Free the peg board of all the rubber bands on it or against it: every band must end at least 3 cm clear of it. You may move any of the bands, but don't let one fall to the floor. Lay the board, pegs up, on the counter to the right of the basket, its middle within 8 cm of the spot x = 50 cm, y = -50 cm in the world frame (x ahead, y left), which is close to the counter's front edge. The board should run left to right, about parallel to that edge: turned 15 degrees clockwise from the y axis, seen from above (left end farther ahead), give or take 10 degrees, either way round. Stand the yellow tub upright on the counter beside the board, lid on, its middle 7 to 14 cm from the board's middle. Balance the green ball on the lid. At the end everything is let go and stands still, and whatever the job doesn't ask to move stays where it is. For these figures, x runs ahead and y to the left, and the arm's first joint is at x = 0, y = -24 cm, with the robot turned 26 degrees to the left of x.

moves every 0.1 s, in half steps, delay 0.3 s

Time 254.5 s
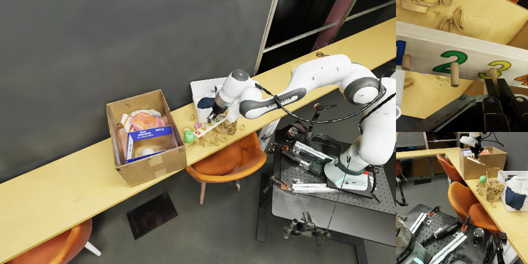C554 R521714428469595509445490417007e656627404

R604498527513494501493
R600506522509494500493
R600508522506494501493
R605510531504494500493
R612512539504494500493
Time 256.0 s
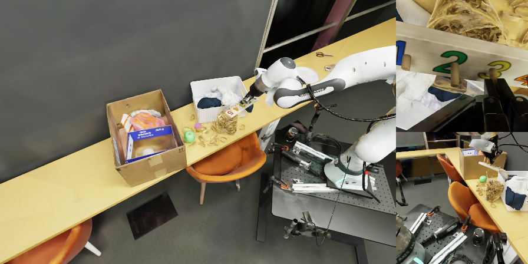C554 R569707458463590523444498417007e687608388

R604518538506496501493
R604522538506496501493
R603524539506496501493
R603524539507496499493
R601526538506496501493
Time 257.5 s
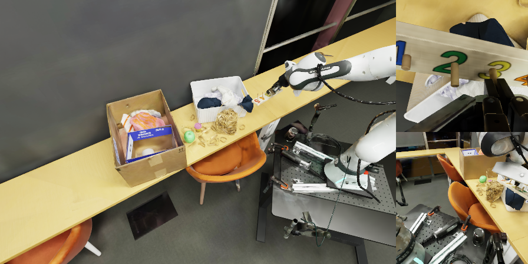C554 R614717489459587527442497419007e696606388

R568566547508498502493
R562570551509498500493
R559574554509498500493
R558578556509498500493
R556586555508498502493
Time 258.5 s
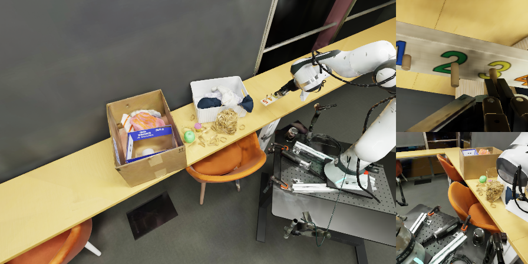C554 R637738508453582533440498420007e688612405

R544600547506498505493
R545600545506498505493
R546600544508500506493
R542600537507500503493
R536596528
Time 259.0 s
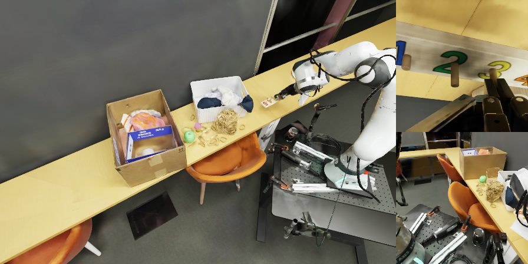C554 R643753516449578536439497421007e684619418

R529588518504500500493
R524576511
R522564506
R522548501
R519542498
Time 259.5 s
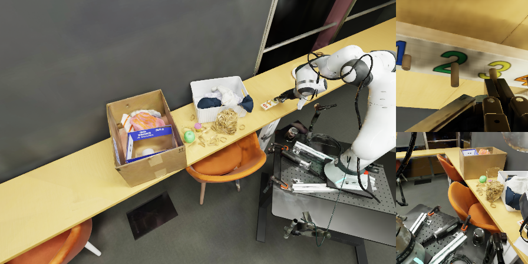C554 R648767524446574539439498421007e682628430

R519538493
R518538491
R517540488
R518540486
R518540486
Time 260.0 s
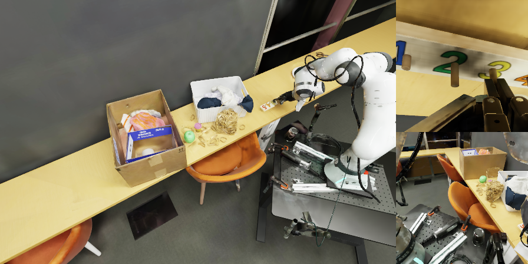C554 R648773526446574540439498421007e680633434

R518536486
R518530486
R518524486
R518520486
R518518486
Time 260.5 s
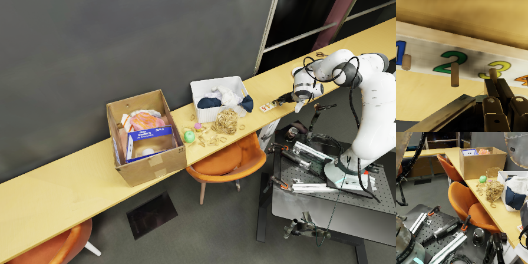C554 R648776526446574540439498421007e679635435

R516516485
R511512485
R504506486
R504506486
R504506486
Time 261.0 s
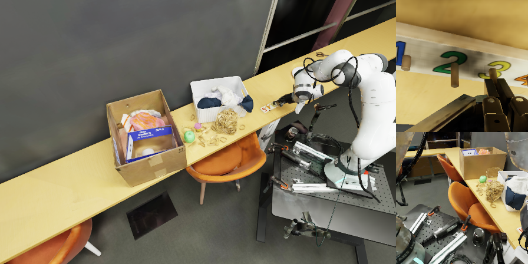C554 R650778526446574541439499421007e680636436

R504506486
R504506486
R504506486
R503506488
R502506490
R502506492
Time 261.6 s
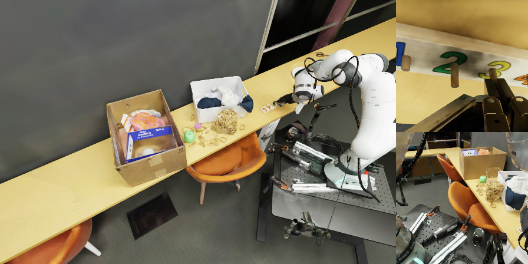C554 R650778526446574541439499421007e680636437

R501506494
R502506496
R502506496
R502504496
R502504496
R502504496
R502504496
R501504498
R501504498
R501504498
R501504498
R501504498500500500529
R501504498500500500529
R501504498500500500527
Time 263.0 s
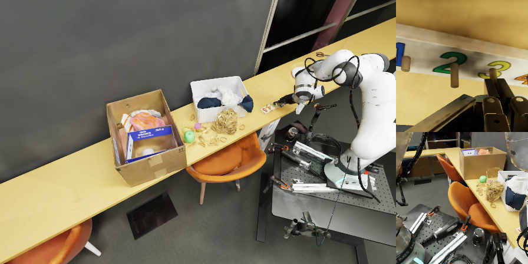C554 R651778525446574540439499421007e681636436

R497494512502500501518
R493484523504500502510
R493482523
R492484521
R496490514
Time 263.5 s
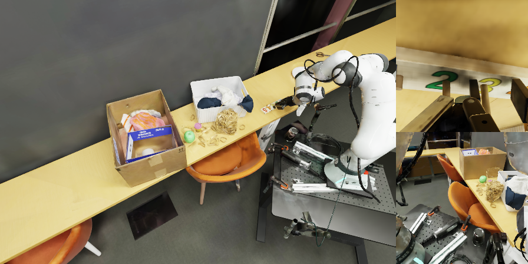C554 R652781521447575539439497421035e680636437

R499494506
hold
hold
hold
hold
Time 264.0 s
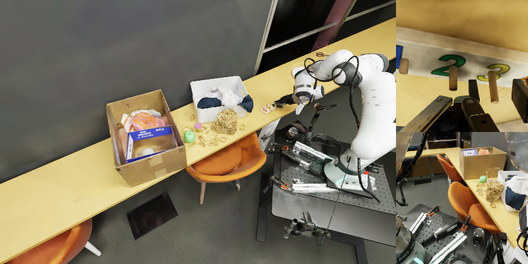C554 R650779524446574540439499420036e681636436

R507462490
R509422480
R485386466498496499510
R458362452497494496510
R431356439496492494507
R411364430494490493500
R404374426494488493509
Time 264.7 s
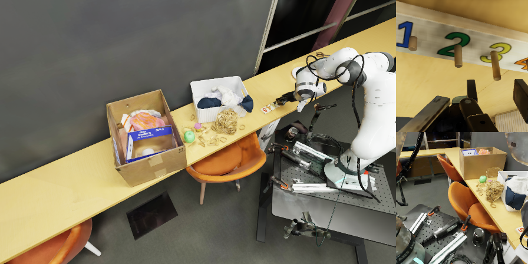C554 R651771525446574540439499420043e682631433

R406382427494488493509
R413388431494490493506
R419392433494492493500
R420402436494492493506
R420412436494494493506
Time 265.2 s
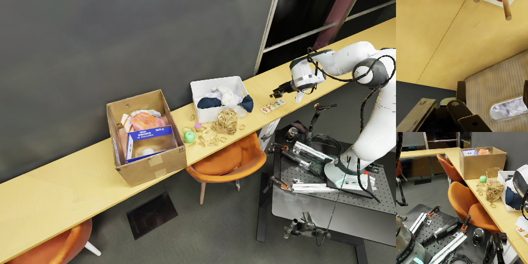C554 R634746518446577536445500417056e683619417

R419424438496494494505
R416436439496496494500
R420450440495498496507
R421460443495498496507
R423466447495498496507
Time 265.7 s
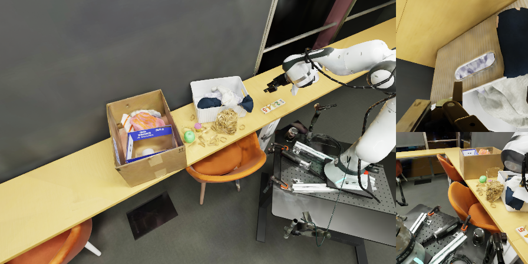C554 R617728511448579532449501414062e685612405

R443478456
R440482459
R433484460497502496500
R420484458
R436488468
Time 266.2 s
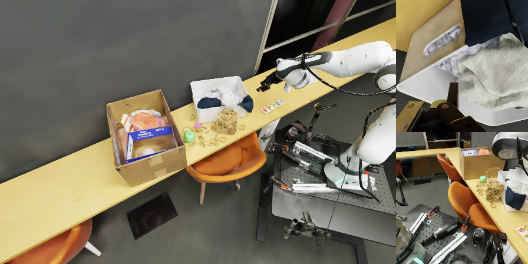C554 R602719503449581530450500414069e684611400

R431492468
R428498471498502499500
R417502470
R406510469499504497500
R401518471499506497500
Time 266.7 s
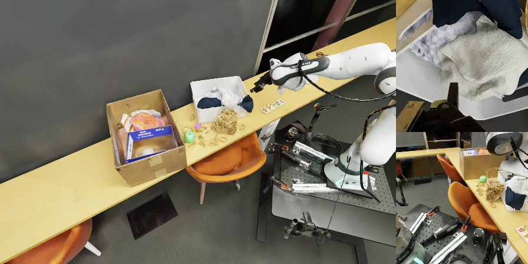C554 R591716497450581530449500414069e683611398

R400524473499506497500
R399528475499506497500
R398528477499506497500
R400528478499506497500
R400530478500508496500
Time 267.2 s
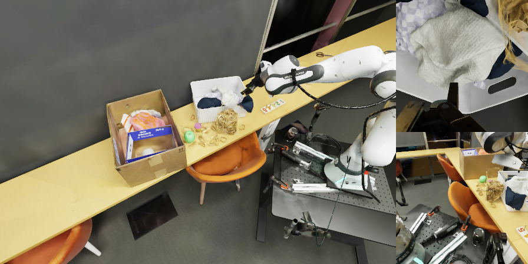C554 R574714489451581531447500415069e677613397

R400530478500508496500
R398532477500506496500
R398534477500506496500
R398536477500506496500
R401540476501508494500
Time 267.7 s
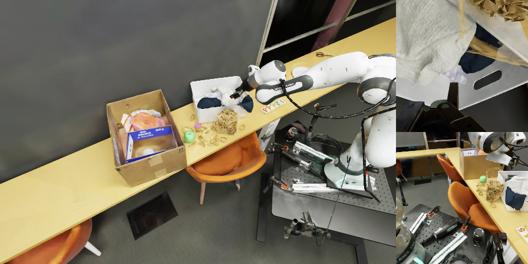C554 R557716483452581533443499418069e667617396

R404544475499508493500
R404548473499508493500
R404550473499508493500
R407558472500510491500
R409564473500510491500
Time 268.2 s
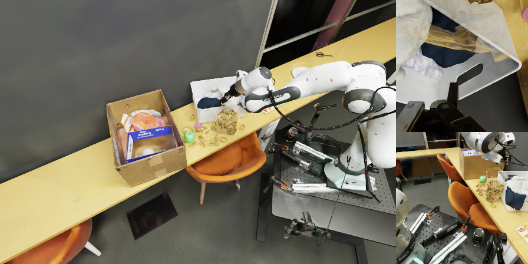C554 R540720477452581535439498421069e656624393

R412566472500510491500
R417576474500512491500
R421582474500512491500
R425586476502514492500
R436594477502514490500
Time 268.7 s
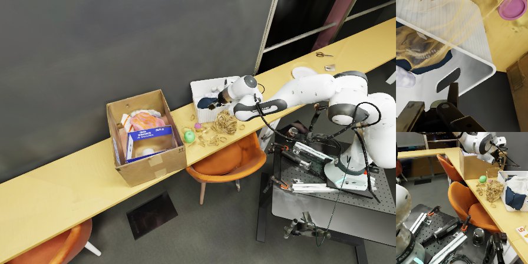C554 R525727470455582536435497424069e644634390

R445600476502514490500
R451604477501514489500
R465604481500514491500
R474598485500514491500
R483586490502512492500
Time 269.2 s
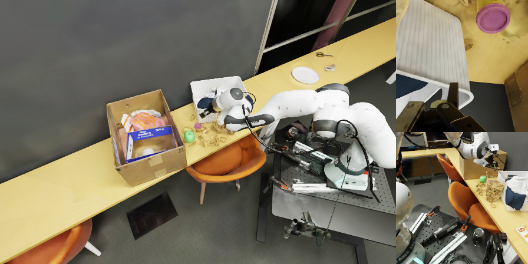C554 R514740465459583539428497430069e634647386

R488574492502510492500
R491562491502508492500
R493548492500506491500
R494542493500504491500
R497538492499504493500
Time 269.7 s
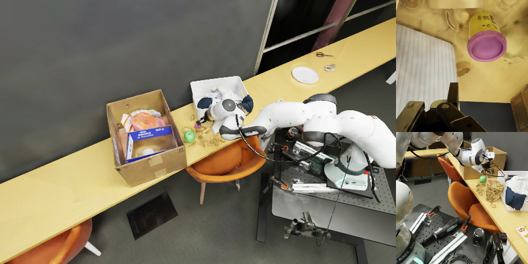C554 R510754462463583541423498436069e629659384

R499538493499504493500
R502540492499504493500
R502540492499504493500
R502540492499504493500
R502536492499504493500
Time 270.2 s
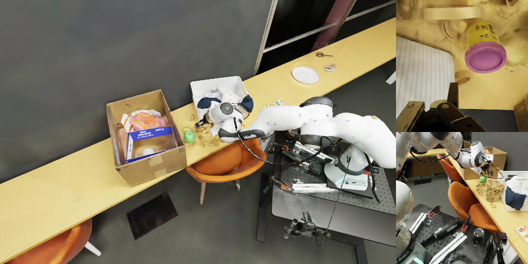C554 R509759462465584542422498438069e628663384

R501530494500502491500
R501524494502502492500
R501522494501500494500
R503522493501500494500
R503522493499500493500
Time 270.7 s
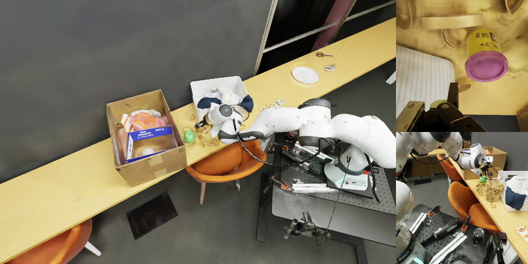C554 R509762461466584542421498439069e627665384

R503518495501500494500
R500512496
R498506499
hold
hold
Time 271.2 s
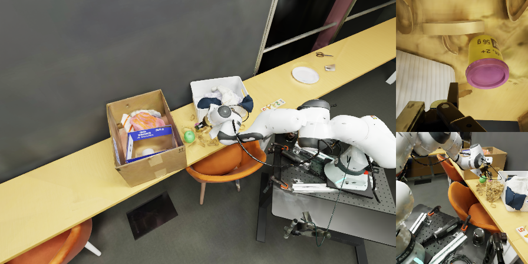C554 R510764461468585542421500439069e627666384

hold
hold
hold
hold
hold
R490524513
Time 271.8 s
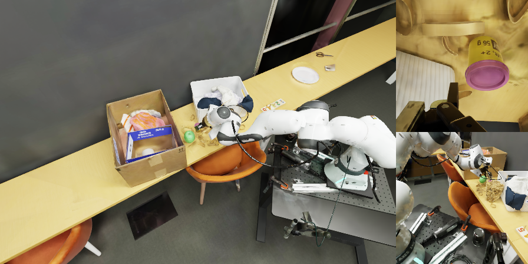C554 R510764461468585543421501439069e626668384

R478546527
R469564538
R465570541
R464568539
R468552527
R470536517
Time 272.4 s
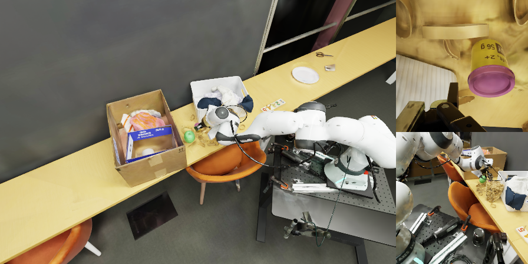C554 R509769464470585543420502440069e626673386

R476518509
R480508504
R486502502
R490500502
R492500503496500503460
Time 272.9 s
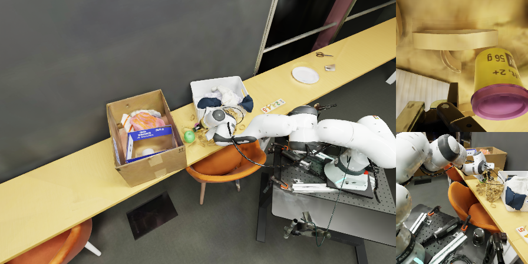C554 R505777468469585543420502439069e625685392

R496502505497502501460
R497502505497500501460
R498502504499500502460
R497502501500500500460
R498502499502500501460
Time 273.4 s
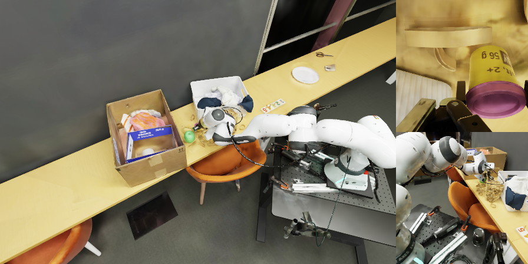C554 R504777468469585542420501440054e625686393

R501502498503500499460
R501502498
hold
hold
hold
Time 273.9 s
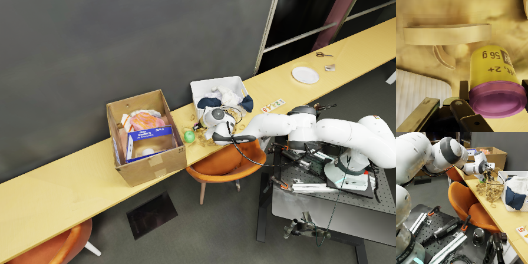C554 R504777468468585542420500440052e626686394

R504466495
R505428489
R507416490
R511410490
R519432491
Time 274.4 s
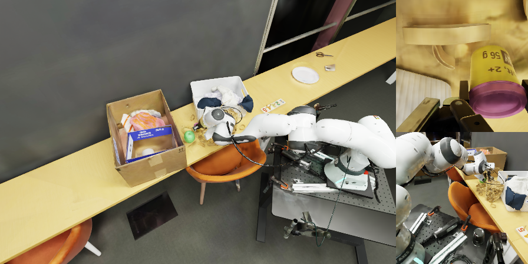C554 R503777468468585542420500440052e626686394

R527456495
R528474497
R526482497
R523484498
R521480497
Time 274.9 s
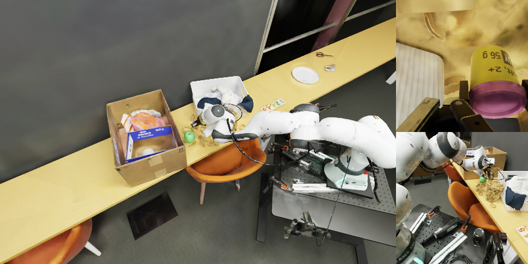C554 R501767467467584543420499440052e625681392

R521482499
R522490501
R523504507
R523514508
R514518507
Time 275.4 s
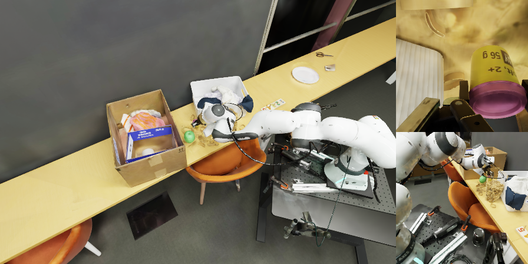C554 R502764466467584543420500440052e625678390

R505512503
R497506501
R492500498
R492498498
R491498500
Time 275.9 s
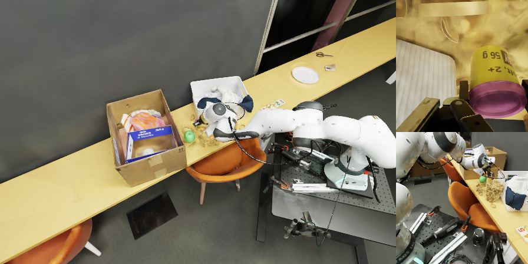C554 R506765467470585543420501440052e626675390

R493498501
R492498503
R492500503
R492500503
R494500504
R496502503
R498504504
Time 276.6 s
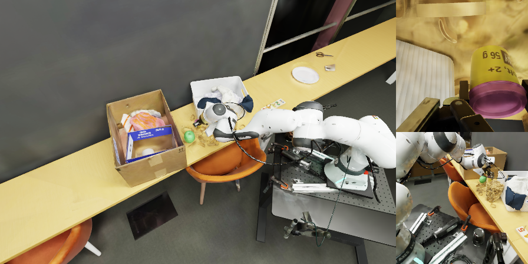C554 R505765466469585543420501440052e626675389

R498504504
R498504504
R496504503
R503466499499498502490
R508426497
R520380496
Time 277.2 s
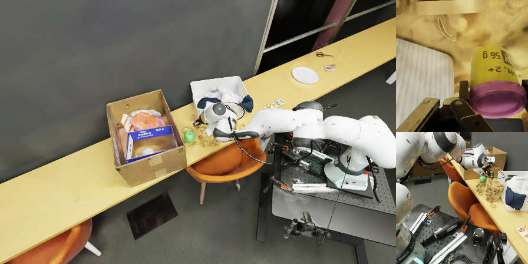C554 R505765466469585543420501440052e626674390

R536346495
R563332498
R586336496495500491490
R608354500493500490490
R624372505492502489490
